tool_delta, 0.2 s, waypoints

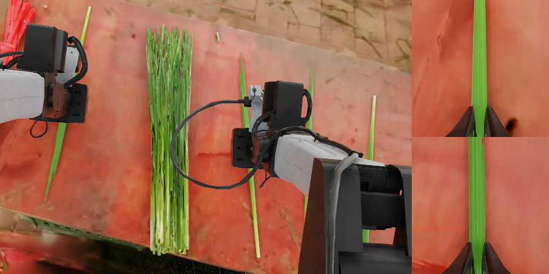R 174 704 392, -3 87 50, 100 1 5, 10. L -170 704 456, 0 87 50, 100 1 -2, 11. Camera 718, 11 86 50, 99 -13 0

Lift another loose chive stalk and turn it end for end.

R509502488499503500499 L494499501499498500496
